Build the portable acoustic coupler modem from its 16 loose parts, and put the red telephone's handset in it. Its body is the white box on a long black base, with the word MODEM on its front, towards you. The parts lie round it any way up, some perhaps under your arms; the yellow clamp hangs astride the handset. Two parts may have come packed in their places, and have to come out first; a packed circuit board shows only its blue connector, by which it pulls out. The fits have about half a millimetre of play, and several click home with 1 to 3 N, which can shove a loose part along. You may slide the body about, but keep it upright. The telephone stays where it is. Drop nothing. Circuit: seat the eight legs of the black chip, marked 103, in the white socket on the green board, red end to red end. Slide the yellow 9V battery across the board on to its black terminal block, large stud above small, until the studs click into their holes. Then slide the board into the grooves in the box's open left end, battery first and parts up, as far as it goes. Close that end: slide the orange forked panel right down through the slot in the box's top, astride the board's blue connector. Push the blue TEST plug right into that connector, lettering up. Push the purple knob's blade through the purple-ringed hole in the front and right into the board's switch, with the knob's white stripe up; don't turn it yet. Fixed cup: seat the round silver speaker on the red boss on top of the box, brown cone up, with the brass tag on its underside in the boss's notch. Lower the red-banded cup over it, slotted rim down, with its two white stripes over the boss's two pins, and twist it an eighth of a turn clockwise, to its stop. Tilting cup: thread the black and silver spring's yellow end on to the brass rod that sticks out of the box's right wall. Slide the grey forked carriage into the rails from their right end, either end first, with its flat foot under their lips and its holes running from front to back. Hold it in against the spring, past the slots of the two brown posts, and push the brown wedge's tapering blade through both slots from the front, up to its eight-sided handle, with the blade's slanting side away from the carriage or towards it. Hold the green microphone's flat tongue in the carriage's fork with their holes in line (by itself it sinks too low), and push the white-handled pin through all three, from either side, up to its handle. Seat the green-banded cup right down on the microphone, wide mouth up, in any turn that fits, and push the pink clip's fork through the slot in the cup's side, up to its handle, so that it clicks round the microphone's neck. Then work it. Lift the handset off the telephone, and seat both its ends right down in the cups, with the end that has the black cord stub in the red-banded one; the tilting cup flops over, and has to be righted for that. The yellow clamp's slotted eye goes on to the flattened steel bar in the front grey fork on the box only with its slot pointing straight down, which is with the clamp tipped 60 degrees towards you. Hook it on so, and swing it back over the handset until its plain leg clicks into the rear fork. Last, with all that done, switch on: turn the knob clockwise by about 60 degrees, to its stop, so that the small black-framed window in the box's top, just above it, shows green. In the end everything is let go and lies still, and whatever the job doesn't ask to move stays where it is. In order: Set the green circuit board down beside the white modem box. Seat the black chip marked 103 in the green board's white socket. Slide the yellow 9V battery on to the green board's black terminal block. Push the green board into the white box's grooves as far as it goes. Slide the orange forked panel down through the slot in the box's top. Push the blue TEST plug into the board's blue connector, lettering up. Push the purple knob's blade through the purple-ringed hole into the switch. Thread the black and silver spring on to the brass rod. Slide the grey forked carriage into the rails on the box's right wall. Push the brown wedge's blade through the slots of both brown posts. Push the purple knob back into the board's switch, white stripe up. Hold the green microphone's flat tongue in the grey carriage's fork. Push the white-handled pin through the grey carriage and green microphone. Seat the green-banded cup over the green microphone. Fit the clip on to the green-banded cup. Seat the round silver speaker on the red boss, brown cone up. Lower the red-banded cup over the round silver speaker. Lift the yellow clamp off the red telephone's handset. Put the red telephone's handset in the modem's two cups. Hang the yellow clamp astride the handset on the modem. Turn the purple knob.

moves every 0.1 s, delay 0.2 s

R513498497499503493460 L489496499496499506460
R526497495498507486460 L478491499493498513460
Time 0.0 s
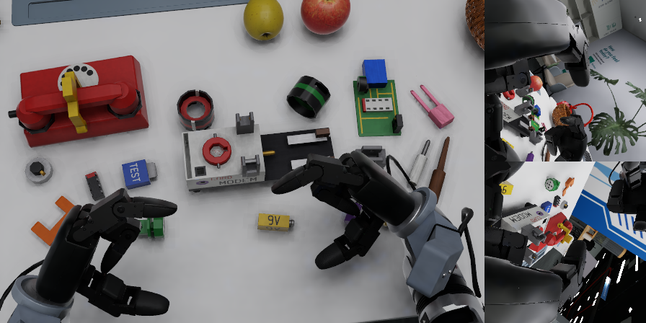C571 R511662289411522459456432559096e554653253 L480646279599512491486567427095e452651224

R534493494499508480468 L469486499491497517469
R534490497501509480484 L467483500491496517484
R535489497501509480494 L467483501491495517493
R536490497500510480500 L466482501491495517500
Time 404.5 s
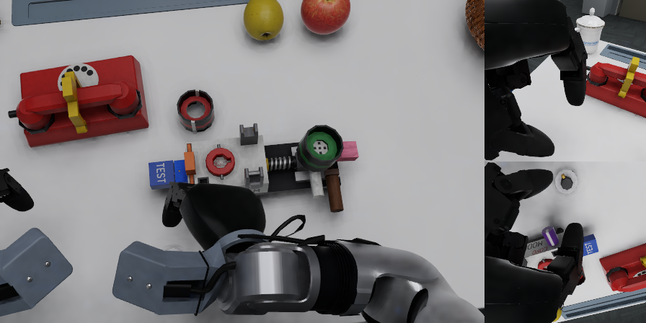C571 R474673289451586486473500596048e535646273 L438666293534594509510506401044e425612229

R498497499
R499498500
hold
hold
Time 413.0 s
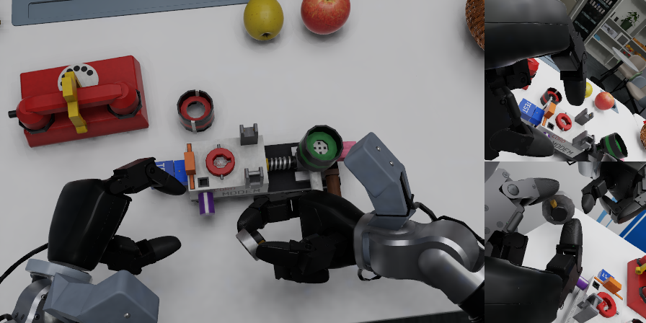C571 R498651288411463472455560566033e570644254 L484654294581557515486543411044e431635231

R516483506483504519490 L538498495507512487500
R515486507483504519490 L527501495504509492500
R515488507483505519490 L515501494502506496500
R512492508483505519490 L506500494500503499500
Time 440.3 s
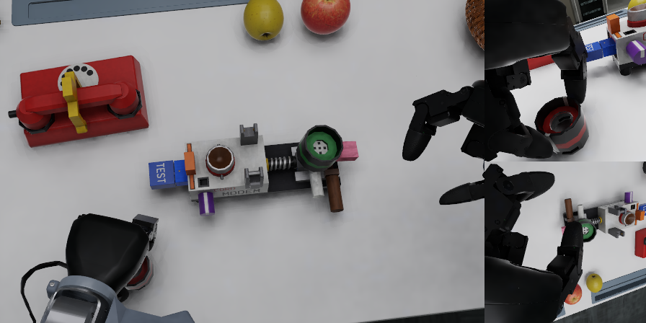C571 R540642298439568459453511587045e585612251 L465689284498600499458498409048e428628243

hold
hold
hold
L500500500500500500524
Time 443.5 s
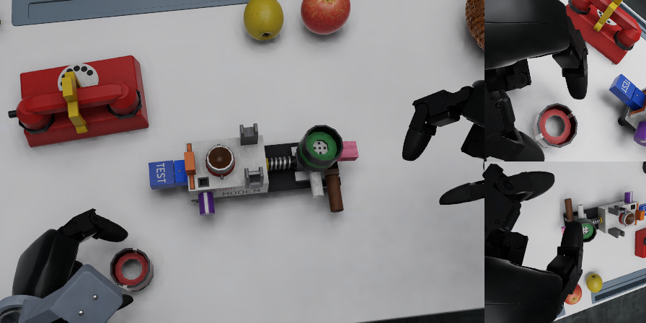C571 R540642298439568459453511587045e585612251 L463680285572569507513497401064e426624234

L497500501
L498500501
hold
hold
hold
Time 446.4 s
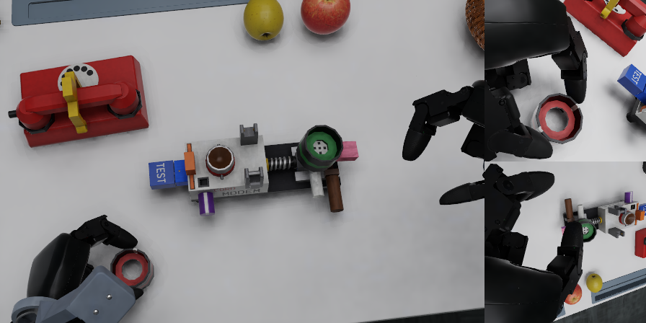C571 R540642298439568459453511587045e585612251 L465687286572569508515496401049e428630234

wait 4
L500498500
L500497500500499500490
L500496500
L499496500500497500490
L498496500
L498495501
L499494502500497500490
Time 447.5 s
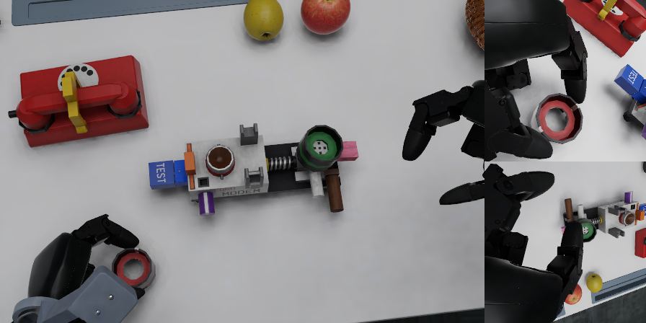C571 R540642298439568459453511587045e585612251 L465685286572569509516496401049e428629234

L499493502500497500490
L501491503500496500490
L502489504500496500490
L507483509500495500490
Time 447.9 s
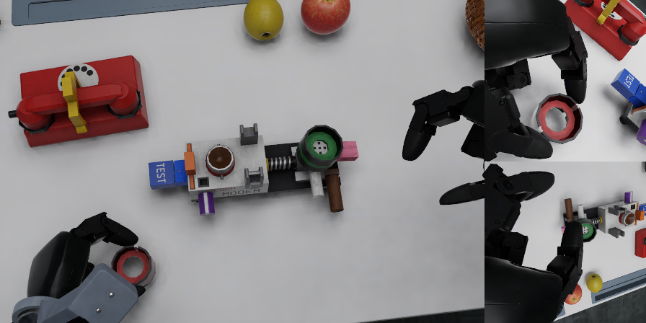C571 R540642298439568459453511587045e585612251 L466683286572569511518497402049e428628235

L510478513500495500490
L519470523500494500490
L526464529500493500490
L532464534499493500490
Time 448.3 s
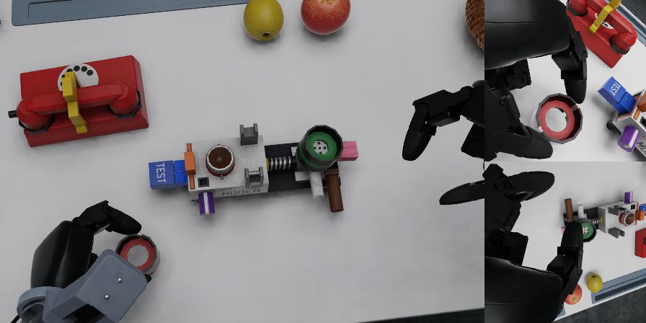C571 R540642298439568459453511587045e585612251 L469676291571569515523497403049e428627238

L534468533498493500490
L530476530498494501490
L525483527498494501490
L520487525498494502490
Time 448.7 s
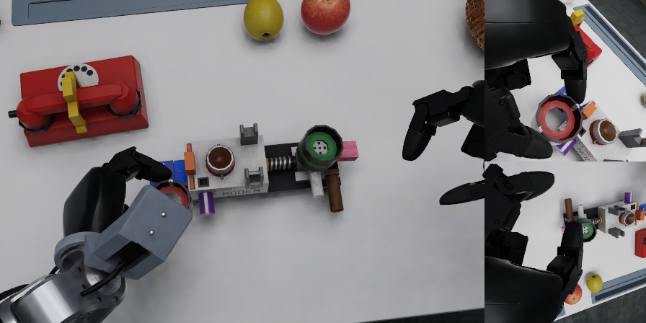C571 R540642298439568459453511587045e585612251 L482664304571567520530498405049e431632248

L511492517499495501490
L508498515499495501490
L508500516500494501490
L513499518501494500490
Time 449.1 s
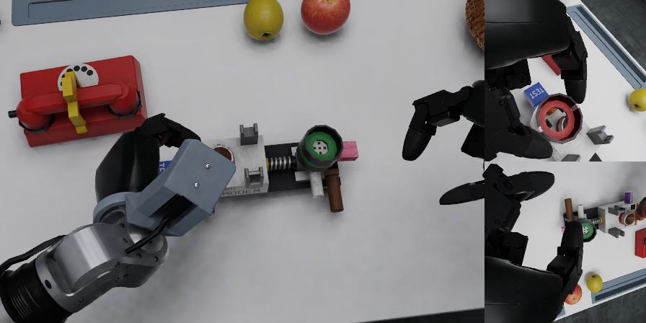C571 R540642298439568459453511587045e585612251 L487661311569569522534496406049e438638258

L509500515501494501490
L507500512501495501490
L506499511501496500490
L504498508
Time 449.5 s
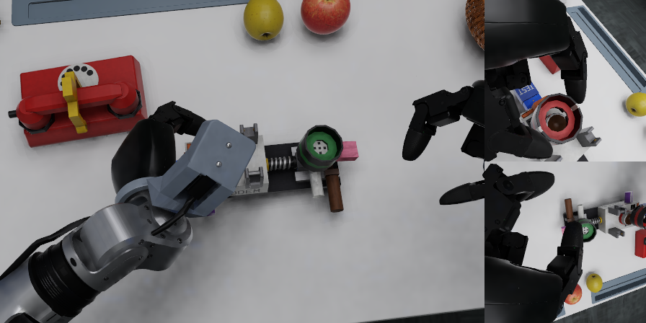C571 R540642298439568459453511587045e585612251 L491662316567569527540496409049e443640262

L502500505e509507500
L501502504501498500490e507508497
L500503504
L498503504
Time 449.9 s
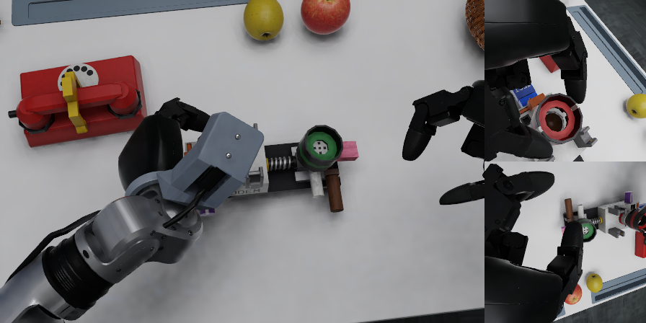C571 R540642298439568459453511587045e585612251 L493663317567569527542495409049e446642263

L500502503
L501500502
L501498502
L501497502
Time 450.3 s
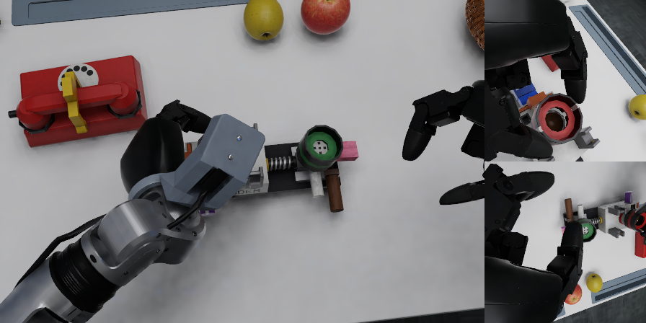C571 R540642298439568459453511587045e585612251 L492665318566569529543496410049e447643262

L501497502
L501498502
L501498502
L501498501
L501498500
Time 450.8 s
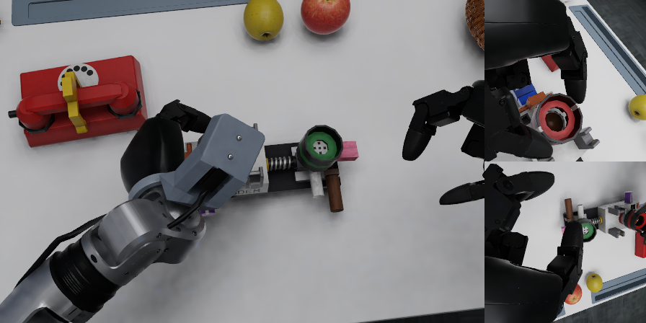C571 R540642298439568459453511587045e585612251 L492665318566569529543496410049e447643262

L501498500
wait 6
L500501500
L500502501
L500503501
L499505501
L499505500
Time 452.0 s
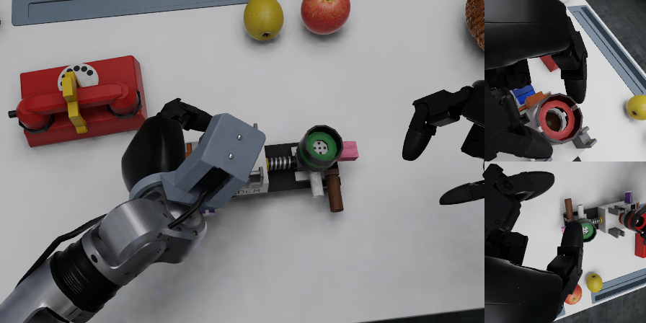C571 R540642298439568459453511587045e585612251 L493665318567568529543497410049e447643262

L499505500
L499505499
L498505499
L499505499
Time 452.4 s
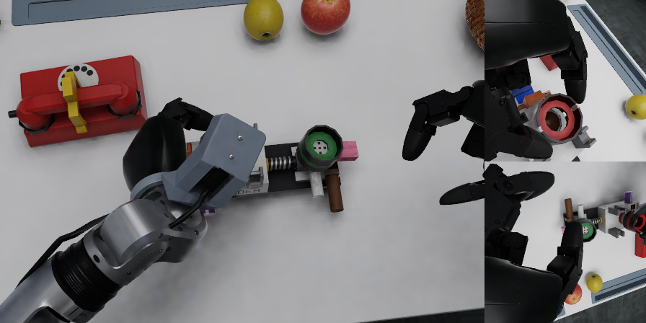C571 R540642298439568459453511587045e585612251 L493665318567568530543497410049e447643262

L498505499e503505496
L498505499e504505496
L498504500
L499502501
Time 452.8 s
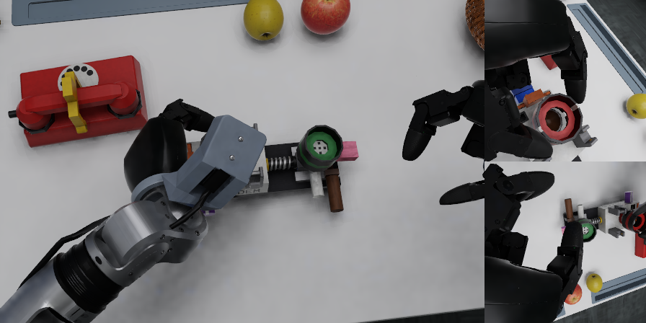C571 R540642298439568459453511587045e585612251 L493666318567568529543496410049e447644262

L500502500
L500503500
L501504499
L500504500
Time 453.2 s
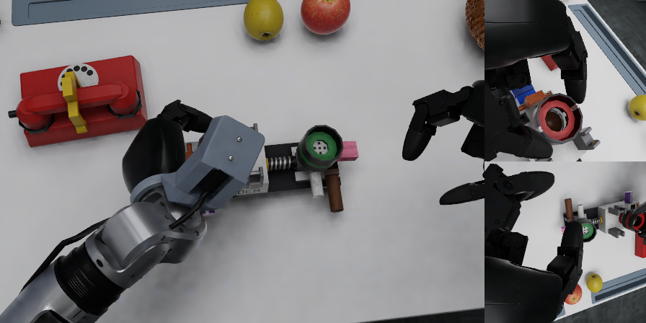C571 R540642298439568459453511587045e585612251 L492666318567568530543497410049e448644261

L500505499
L500505499
L500505499
L500505499
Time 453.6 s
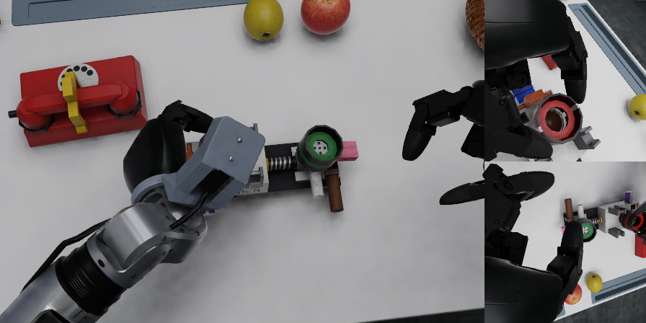C571 R540642298439568459453511587045e585612251 L493667319567568530543497410049e448645261

L500506499
L500505499
L500504499
L500503499
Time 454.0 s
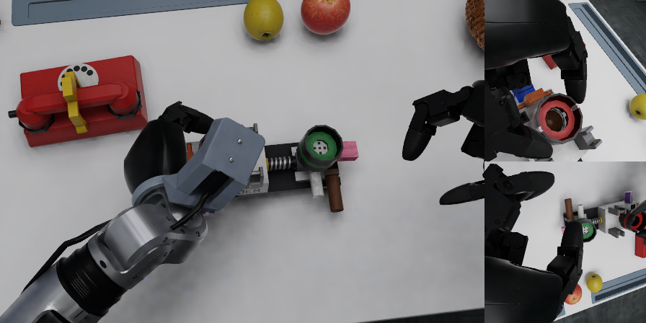C571 R540642298439568459453511587045e585612251 L492668319566568530544497410049e448645261

L500502499
hold
hold
hold
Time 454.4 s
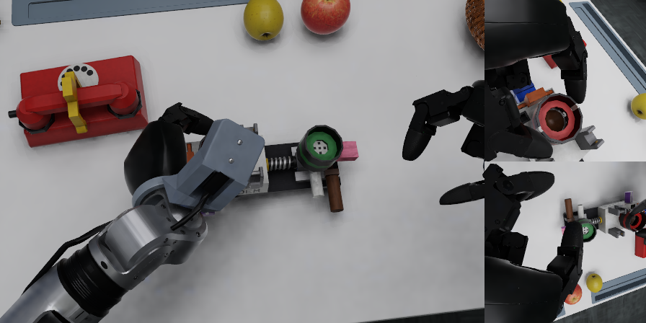C571 R540642298439568459453511587045e585612251 L493668318566569530543497410049e448645261

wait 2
L500501500
L500502500
L500503500
L500504500
L500505500
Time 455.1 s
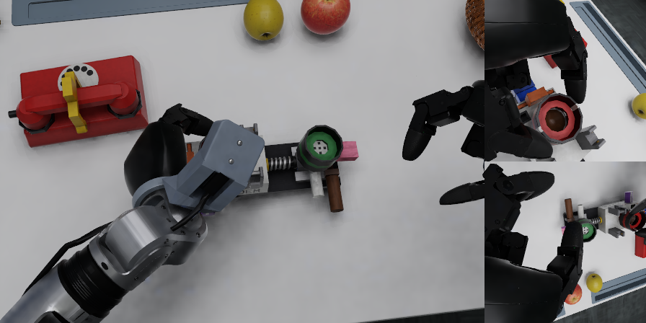C571 R540642298439568459453511587045e585612251 L492669318566569530544497410049e448645261

L500505500
L500505499
L500505499
L499506499
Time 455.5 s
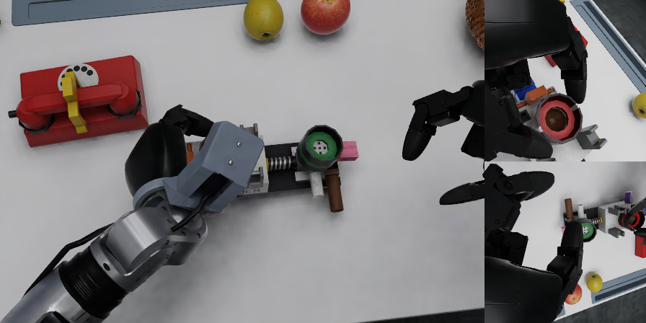C571 R540642298439568459453511587045e585612251 L493670319567568530543497410049e448645260

L498508499
L498506499
L498504499
L499503499
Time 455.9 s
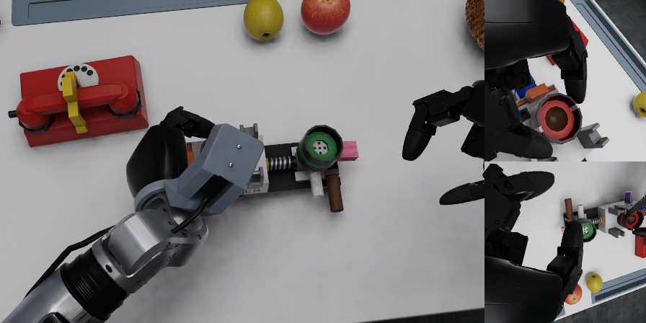C571 R540642298439568459453511587045e585612251 L493671319567568530543497410049e448645260

L499503499
L499503499
L498503499
L499503499
L499503499
L499503499
L499502499
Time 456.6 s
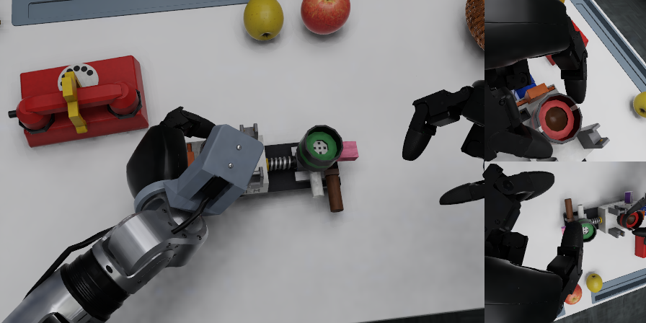C571 R540642298439568459453511587045e585612251 L493671319567568530543497410049e447645260

L499502499
L499503499
L499502499
L499502499499505501490
L500501499500510501490
L501501499500515501490
L501500500500516500490
L501500500500516500490
L501499500501516500490
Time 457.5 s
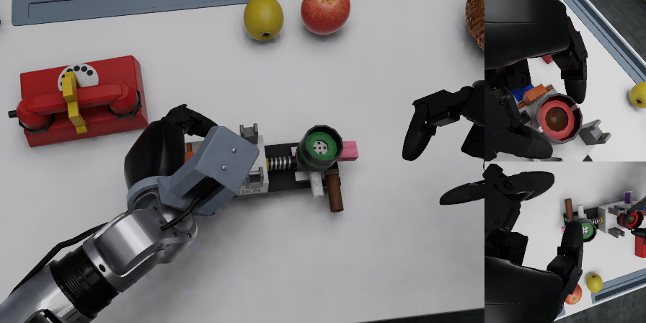C571 R540642298439568459453511587045e585612251 L493671318570568520530497405049e444642261

L501499500501515500490
L502499500501516500490
L501499500500516500490
L501499500500516500490
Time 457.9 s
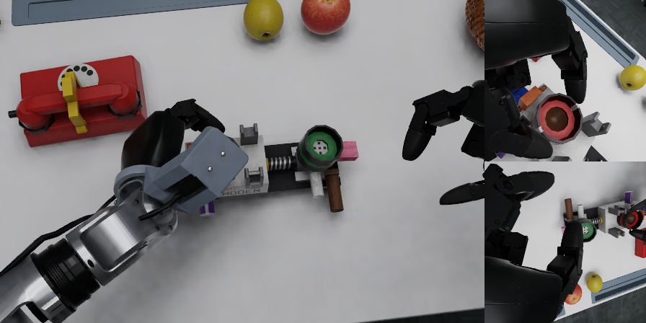C571 R540642298439568459453511587045e585612251 L493671317573568507512498401049e441638262

L502499500500516500490
L501499500500516500490
L501499500500516500490
L502499499500516500490
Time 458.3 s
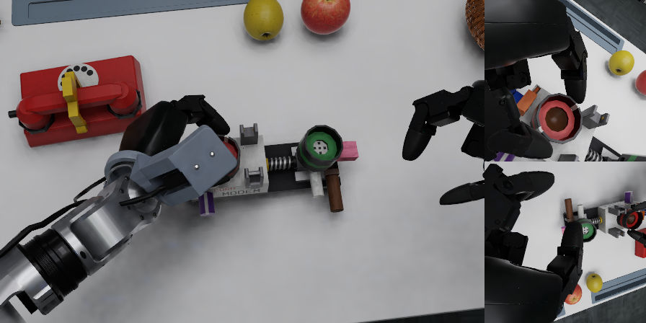C571 R540642298439568459453511587045e585612251 L493671317573568491491497400049e440635264

L501499499500516500490
L502499499501516499490
L502499500500516499490
L501498500500516499490
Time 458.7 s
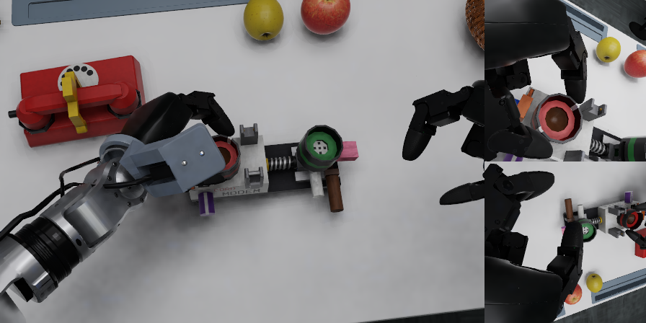C571 R540642298439568459453511587045e585612251 L493671316570569480475498403049e440633265

L501499500500511500490
L501498500500505499490
L502498500
L502498500
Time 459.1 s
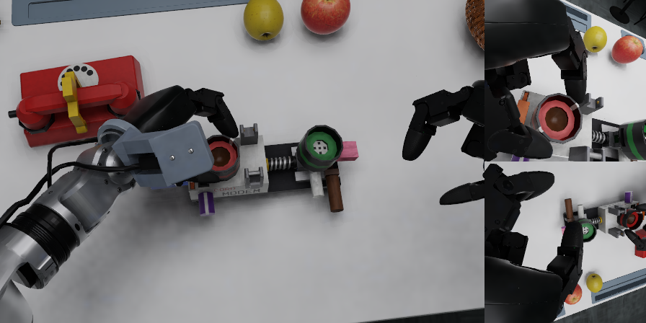C571 R540642298439568459453511587045e585612251 L493671316567568471462498408049e441633267

L502498500
L502498500
L502498500
L501498500
L501498500
L501498501
L501498500
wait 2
L501499500501500500519
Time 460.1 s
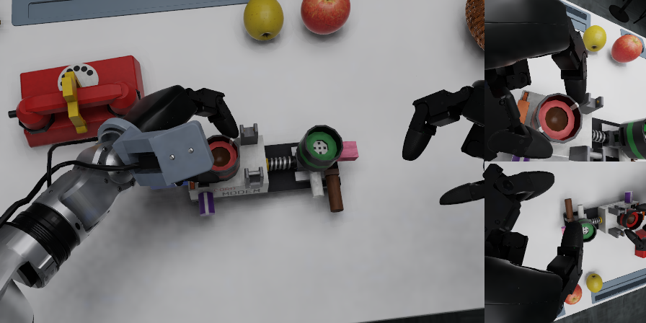C571 R540642298439568459453511587045e585612251 L493671316567568471462497408048e441633267

L501499500501501500519
L501499500501501500514
L500499501501500500510
L500500502501500500508
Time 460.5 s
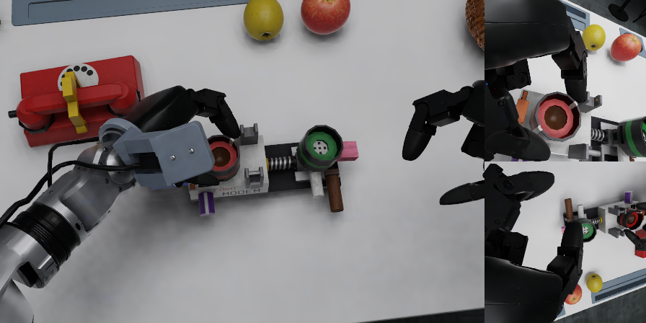C571 R540642298439568459453511587045e585612251 L493671316567568470461497408054e441633267

L500500502501500500507
L500500502501500500506
L500499501500499500506
L500499501500501500506
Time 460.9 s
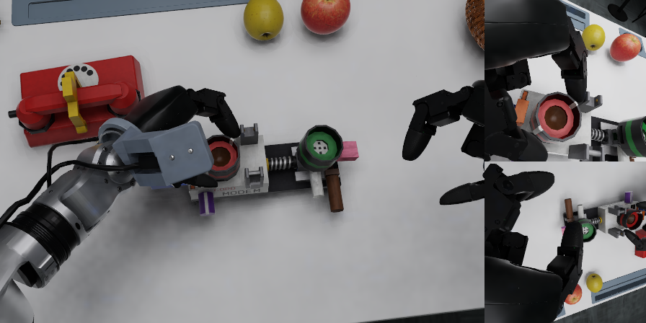C571 R540642298439568459453511587045e585612251 L493671316567568470461497408057e441633267

L500499500500503500506
L500499500500505500505
L500499500500506500505
L500499500500505500505
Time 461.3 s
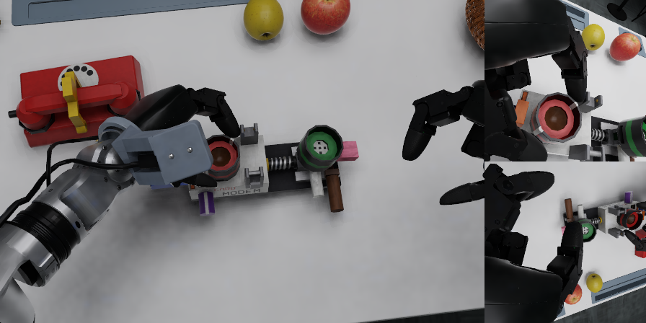C571 R540642298439568459453511587045e585612251 L493671316566568468459497409057e441633268

L501499499500503500505
L501499499500501500505
L501499499500501500505
L501499499500501500505
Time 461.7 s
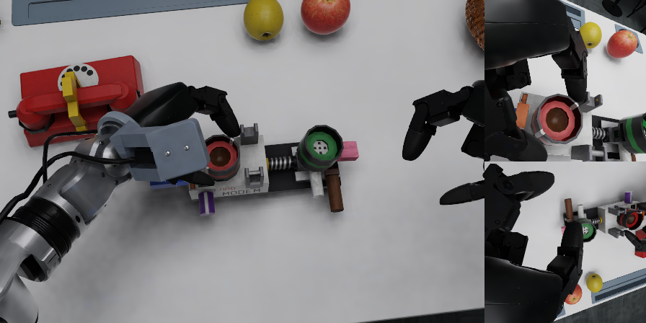C571 R540642298439568459453511587045e585612251 L493671316565568466456497410057e442633268

L501499499500501500505
L498492500500501500506
L495485502500500499506
L485479508501496501506
L475477514501490503505
L464483518501485507505
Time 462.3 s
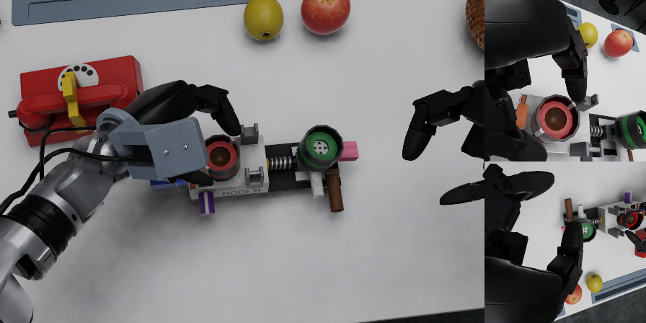C571 R540642298439568459453511587045e585612251 L492667316564568466454498411059e440630268

L461488519500483507505
L464492518501484507505
L462493519501484507505
L459494520502484507505
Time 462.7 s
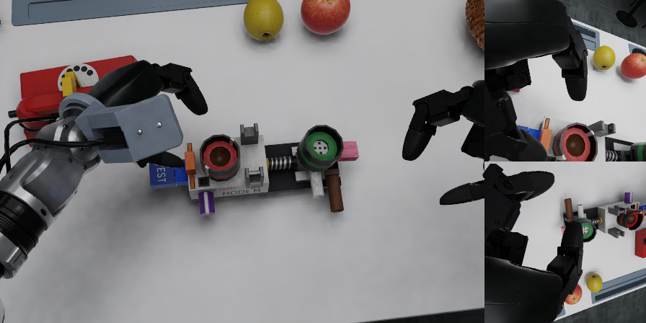C571 R540642298439568459453511587045e585612251 L481663321563574475469495405059e436626267

L456493521502483507500
L454494521502483508500
L453494521501483508500
L452495521501483508500
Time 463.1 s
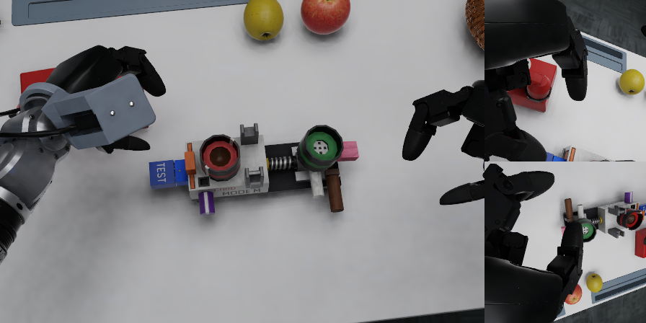C571 R540642298439568459453511587045e585612251 L469661327560579486483495402060e435623266

L452496520501483509500
L455496518502483509500
L461497515501485508500
L467498512501487506500
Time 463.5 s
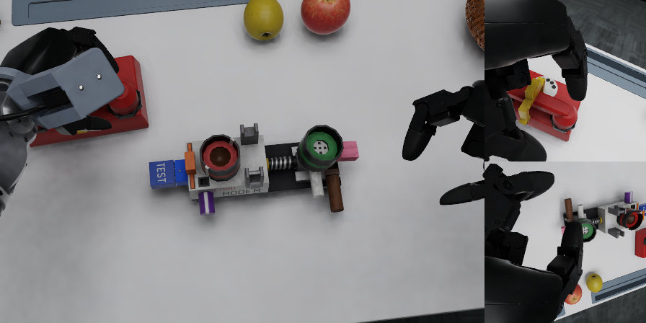C571 R540642298439568459453511587045e585612251 L457660333554584496499495400060e435621267

L476499508501491504500
L479503506501492504500
L481504506501492504500
L481505506501492505500
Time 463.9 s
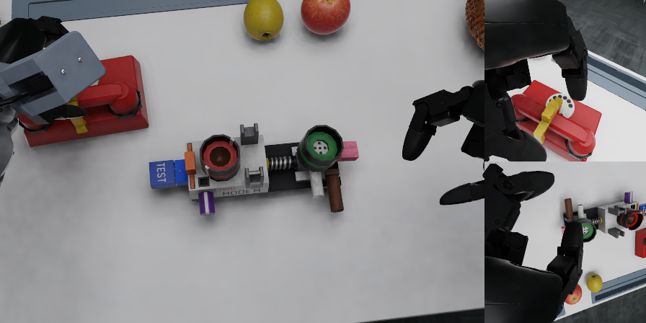C571 R540642298439568459453511587045e585612251 L451660336551586501508496400060e436621268

L482504505501492504500
L483504504500493504500
L483504504500493504500
L483505504500493504500
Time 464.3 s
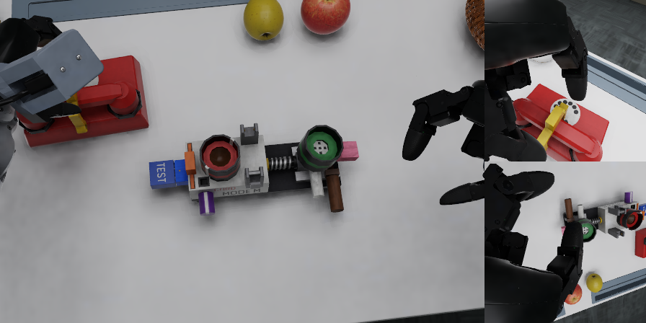C571 R540642298439568459453511587045e585612251 L448662337549587504513497401060e437622269

L483505504500493504500
L485502502500494503500
L487500501501496503500
L489499500501497503500
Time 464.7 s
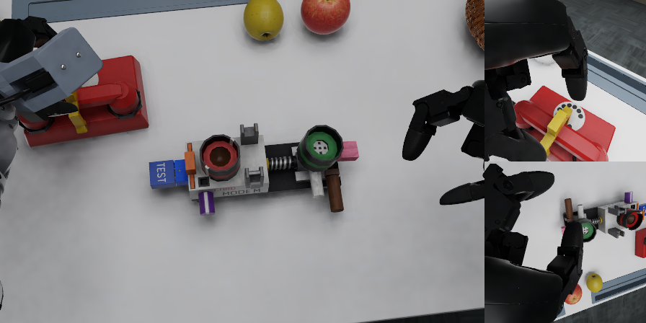C571 R540642298439568459453511587045e585612251 L446664339547588505517497402060e438622270

L489500500500497502500
L489500500500497502500
L488500499500496502500
L492500499500497502500
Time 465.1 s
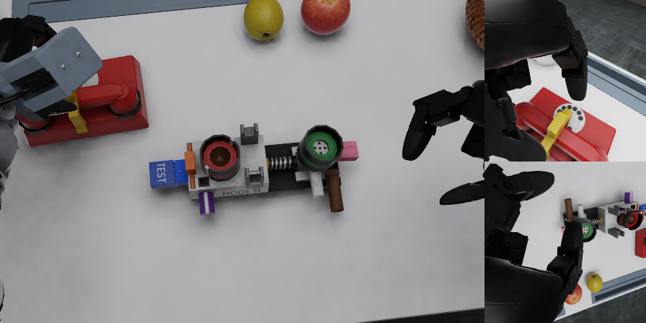C571 R540642298439568459453511587045e585612251 L445664339546589506518498402060e438622270

L495500500
L498501500
L498501500
hold
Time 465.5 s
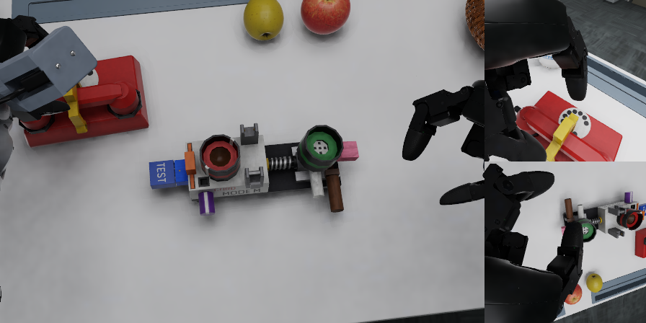C571 R540642298439568459453511587045e585612251 L443663339544589507520498402060e437622270

hold
L500501500500501500471
L500501500500500500471
L501500500500500500478
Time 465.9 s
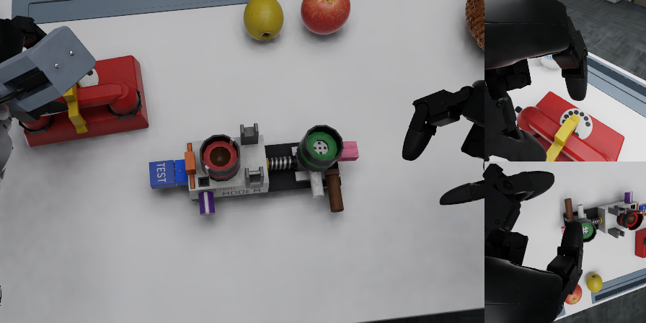C571 R540642298439568459453511587045e585612251 L443664339544589507521498402056e437622270

L501500499499500500490
hold
hold
hold
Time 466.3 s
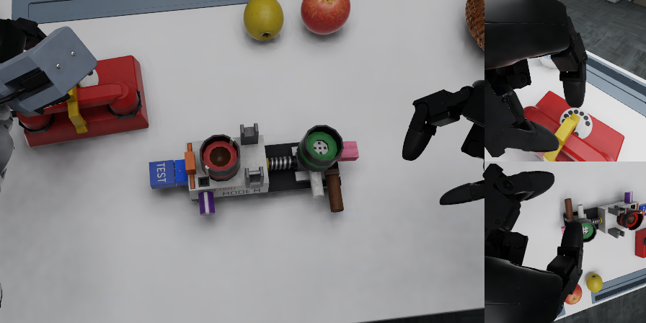C571 R540642298439568459453511587045e585612251 L443664339544589507520498402036e438623270

hold
L501505500
L502509501
L503512501
L502512500
L501510499
L501508499
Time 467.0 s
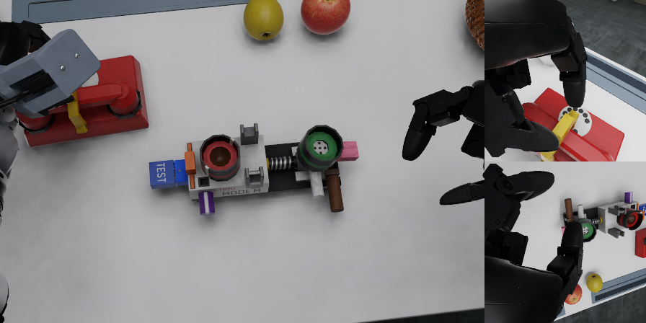C571 R540642298439568459453511587045e585612251 L444666339545589507520497402036e439624270

L501509499
L502509500
L502510500
L501507499
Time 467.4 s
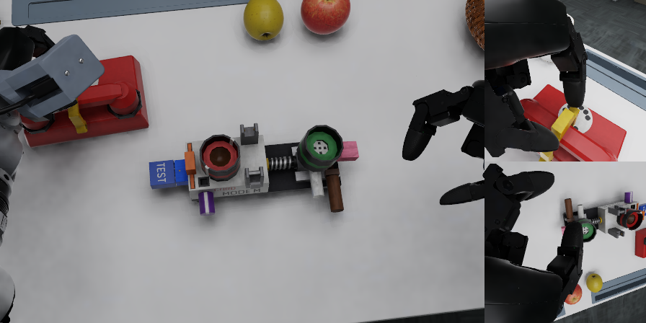C571 R540642298439568459453511587045e585612251 L445669339545589507521497402036e439625271

L500505499
L500503499
L500503499
L501503499
